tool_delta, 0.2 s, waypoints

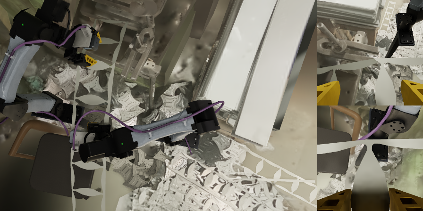R -244 1063 85, -62 73 29, 11 -29 95, 36. L -204 934 344, 72 68 -13, -17 -1 -98, 62. Camera 1969, 0 98 17, 100 0 0

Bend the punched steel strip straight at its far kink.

R505476501485504503464 L501510506491502487501
